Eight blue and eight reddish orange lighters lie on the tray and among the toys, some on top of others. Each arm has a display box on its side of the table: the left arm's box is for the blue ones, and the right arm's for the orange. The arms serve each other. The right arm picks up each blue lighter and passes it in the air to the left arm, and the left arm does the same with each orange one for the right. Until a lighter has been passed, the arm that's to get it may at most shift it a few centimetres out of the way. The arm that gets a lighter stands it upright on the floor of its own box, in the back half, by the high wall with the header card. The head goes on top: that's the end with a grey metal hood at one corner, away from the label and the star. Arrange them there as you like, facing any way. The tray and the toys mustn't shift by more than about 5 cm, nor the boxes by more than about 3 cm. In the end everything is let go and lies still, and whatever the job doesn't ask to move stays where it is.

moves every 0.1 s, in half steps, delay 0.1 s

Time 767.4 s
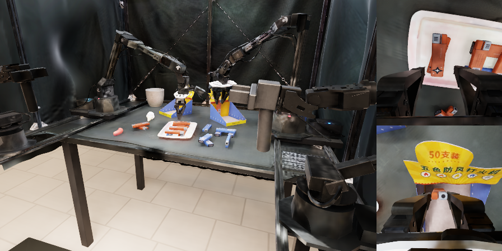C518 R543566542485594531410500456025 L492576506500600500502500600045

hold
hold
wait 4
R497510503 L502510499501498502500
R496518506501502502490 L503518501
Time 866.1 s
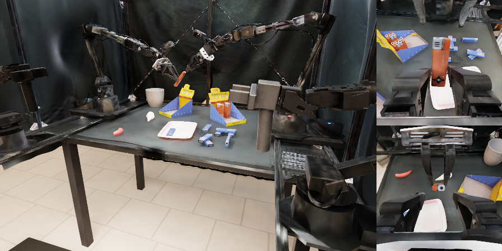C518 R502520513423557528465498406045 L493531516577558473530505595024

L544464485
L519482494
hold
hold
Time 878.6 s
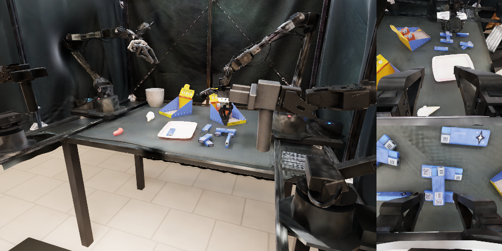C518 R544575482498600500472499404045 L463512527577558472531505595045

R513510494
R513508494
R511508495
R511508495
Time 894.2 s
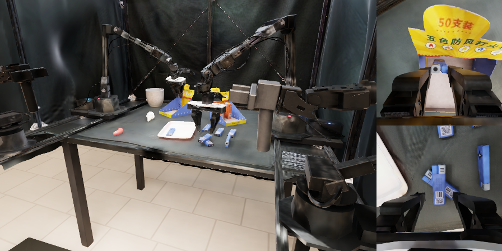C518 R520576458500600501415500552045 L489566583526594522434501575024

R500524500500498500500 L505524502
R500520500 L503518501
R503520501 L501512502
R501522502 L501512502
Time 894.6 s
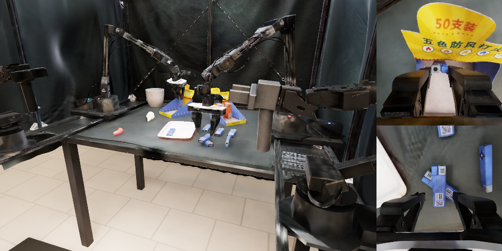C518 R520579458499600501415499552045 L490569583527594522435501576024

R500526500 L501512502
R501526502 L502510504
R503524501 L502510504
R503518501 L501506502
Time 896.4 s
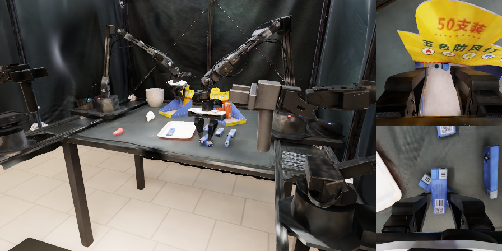C518 R520583458501600500414501551024 L491571584526594521434502575035

R496498502500502500476
R499498503500502500476
hold
R497476499 L497486497
R496454500 L494470496
R487430510498496510490 L490452491
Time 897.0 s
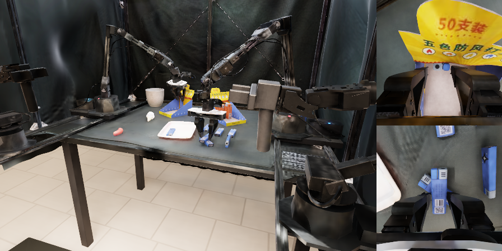C518 R520581458502600501414502551024 L490570584525594521434501575035

R477418518496492517490 L487440486
R466428537497486528490 L483430475499502498512
R458442549497482534490 L477426466499502498512
R455450557501480539490 L485426450500512491507
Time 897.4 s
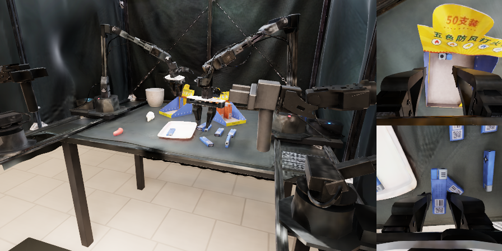C518 R516570462491600498411493545024 L486562582525595521433501574043

R459456561505480537490 L495428439501520487500
R465454561507480536490 L508448429501528487500
R469454564511482535490 L519464428503532486500
R481468541509490525490 L513484451500522491500
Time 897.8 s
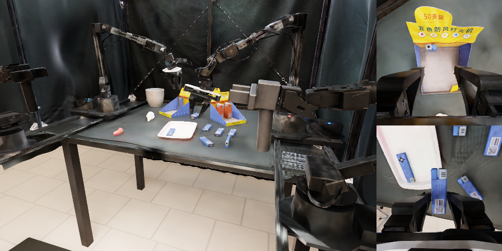C518 R509563472470595498410472533024 L486551574534592519442505581046

R483468542510490524490 L515484450500522489500
R482460549515484529490 L517480445501526487500
R486468543511490521490 L514482452502520488500
R488464549514492522490 L514480446502522488500
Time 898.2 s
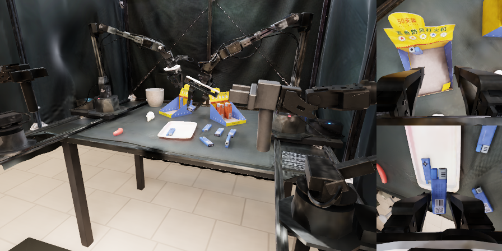C518 R505556481456590502413457523024 L490548566543589514454508588046

R487460551517488525490 L514478442501526487500
R490464542516492521490 L512482451502522488500
R493462549518494521490 L512480447502522488500
R495458554523490523490 L511476441503526486500
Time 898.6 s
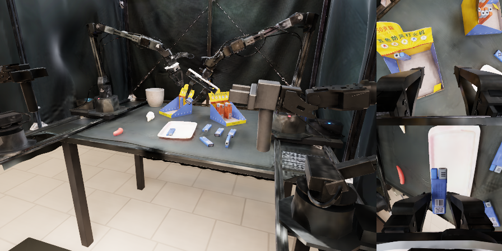C518 R503550489444582507419443513024 L493544558551585509467510594046

R495466544519492518490 L506480449502522488500
R498462551520496520490 L505478446502522488500
R500456555525494522490 L506474439501526487500
R500462541521494517490 L506480447502522488500
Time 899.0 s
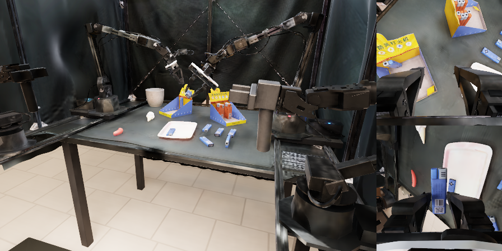C518 R502543498433573514426433501024 L495539549559581503481511598046

R504458549522498516490 L503478442501522487500
R508456553529496518490 L503474437502524484500
R505462541524496516490 L501478447501520487500
R508464543523498514490 L500474444501522487500
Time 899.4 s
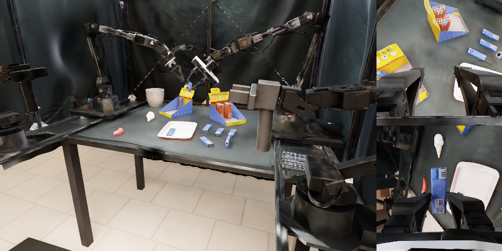C518 R503536507427564523433427489024 L496535541565576496494511599046

R509466540523498512490 L498470435502526484500
R506474530553470497490 L497460423502530480500
R503486518575450483490 L494462420502530480500
R500496504557458482490 L493476444501522487500
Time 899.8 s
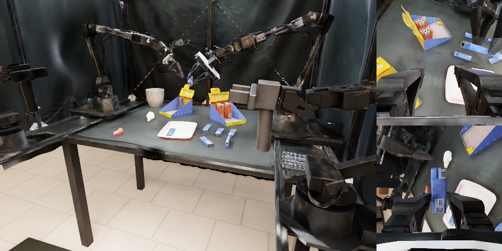C518 R504532512423558528436432465024 L496529532571569488508509599046

R497498499551464482490 L492480451502518488500
R497498499552462484490 L492480456500516489500
R497494497552460484490 L491478454500518489500
R496496495543468488490 L491484460500516491500
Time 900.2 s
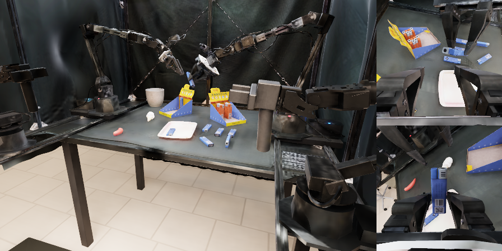C518 R505532513424558528443459429024 L496525525575564481519507598046

R494496496535474489490 L492486466500512491500
R495496493531476491490 L492490471499510494500
R495496493527478493490 L493492473500510496500
R493496494525480493490 L492494477500508496500
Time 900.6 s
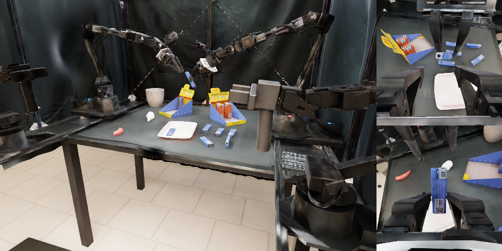C518 R505532513424558528455483413024 L495522520576560476525506597046

R493496494524480494490 L493492475500508496500
R493496494524480494490 L493492475499508494500
R493496494516486497490 L494496481500508496500
R493496494508494499490 L494498485501506497500
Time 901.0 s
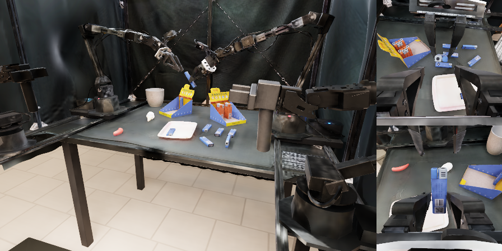C518 R505532513423558528464497407024 L495520518577558474529505596046

R495496493 L495502489
R493496494 L496504491
R493496494 L496504491
R493494494 L496504491
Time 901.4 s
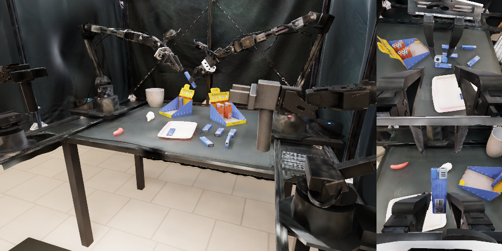C518 R505532512424558528465499406024 L494520517577558474529505596046

R494496496 L496504491
R495496498 L498502494
R496496500
hold
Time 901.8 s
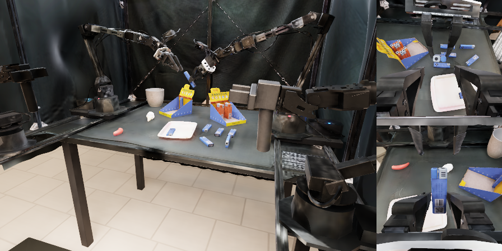C518 R504532512423558528465498406024 L494520516577558473530505595046

hold
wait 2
R472478512501502497490
R444456522499502494490
R455464517
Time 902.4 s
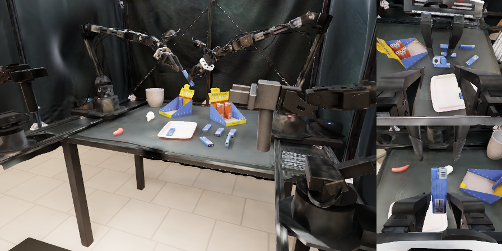C518 R501529513424558528465498406024 L494520516577558473530505595046

R482484508
R496496502
hold
hold
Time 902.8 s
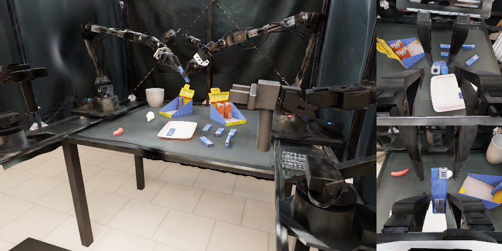C518 R497526515425560528464499407025 L494520516577558473530505595046

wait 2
L502500499500500500460
L500502500500498500460
L500500500500500500467
L500498500500500500477
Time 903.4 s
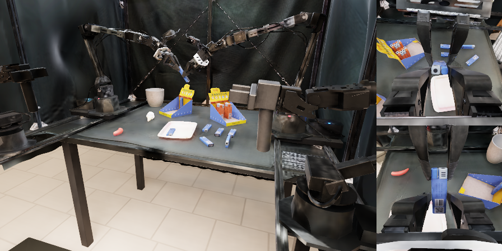C518 R497526514425560528465499406025 L494520516577558473530505595024

L501498502500500500477
L501498502500500500477
R501498502500502500523
R501498502502502499523
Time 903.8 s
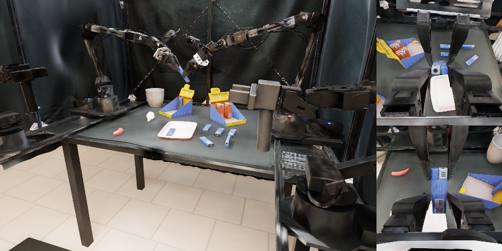C518 R497526514425560528464499407027 L494520516577558472530505595024

R501498502500500500519
hold
hold
hold
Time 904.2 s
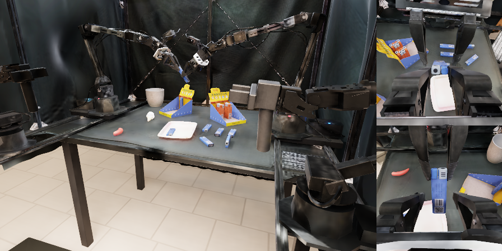C518 R497526514425560528464499407046 L494521516577558472531505595024

hold
R523488492504500498500 L487488506
R544472485503498497500 L474478511
R546498480508490483500 L470484526498492505490
R535536480512482473500 L474498540497486512490
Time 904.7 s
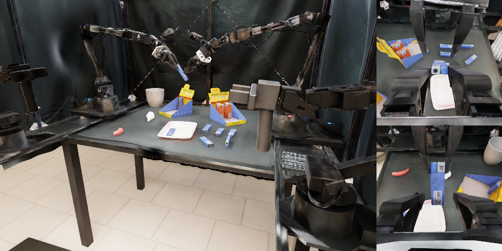C518 R501522514425560529465501406046 L491518517577558472530505595024

R523564483514476466500 L488526549496478521490
R518574486513474464500 L507542556497474523490
R515578485512472462500 L517548554497472523490
R517578484512472462500 L521546554499472522490
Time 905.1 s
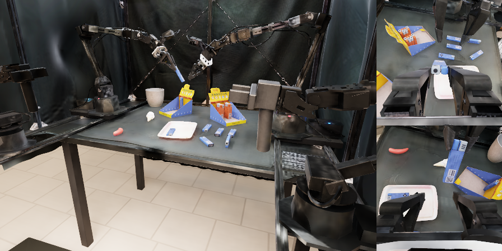C518 R505531512435572525483518403046 L489523525572567481516510598024

R517574484510472463500 L519540553498472520490
R517572484509470466500 L519540553498472520490
R519568483507470466500 L518538556498472520490
R521564482507470466500 L516540556498472520490
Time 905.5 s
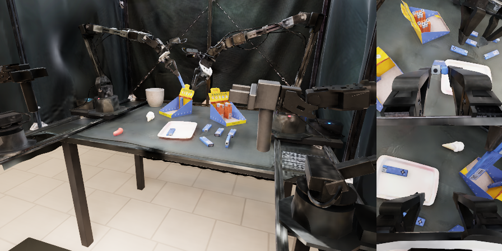C518 R508542510447582520506527404046 L492531534564576491498513599024

R523562482505468467500 L512538558497470519490
R521560482506466469500 L511538556499470518490
R523558482504466470500 L509536557499470518490
R524556481504466468500 L508538558499470518490
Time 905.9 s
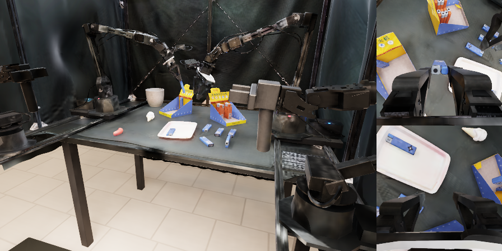C518 R512551508460590514530528409046 L493537543556583501480513597024

R526554480502466469500 L506534559499468518490
R526552480500466470500 L501536558501468517490
R528550479500464470500 L499534559501470517490
R530548478498464470500 L499534559500470515490
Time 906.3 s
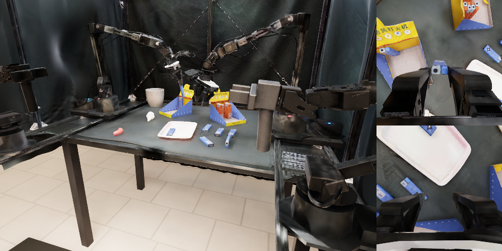C518 R517560506474596509554522419046 L492544552545589509462510592024

R530546478497464473500 L498532560500468515490
R530544478495464474500 L495530559500468515490
R532546478494462472500 L498538562502468514490
R534544477494462472500 L504546564502468514490
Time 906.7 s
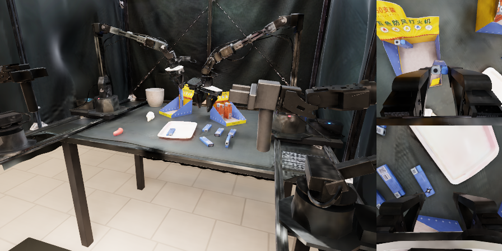C518 R521567503488599504574512433046 L491550561534593516445506583024

R523530483494476481500 L505532546502478510490
R518528486494480487500 L511532536502486506490
R514530487496478491500 L517532530502492504490
R515532489496478491500 L516534532501492502490
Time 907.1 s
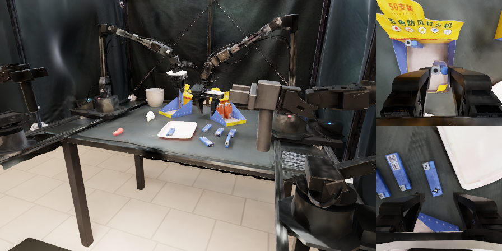C518 R524571502496600501584504446046 L493557567527594520437502578024

R517532488496482491500 L515530530503492501490
R517526488496490491500 L511516521502494499490
R515526489497490493500 L511514515
R513526490498488494500 L511512515
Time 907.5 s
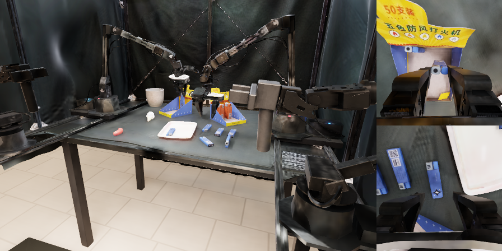C518 R524574502498600500588502452046 L494561570526594521435501576024

R513526490498488494500 L512512517
R515526489498490494500 L510512518
R515524489497490493500 L511510515
R515524489498490494500 L511510515
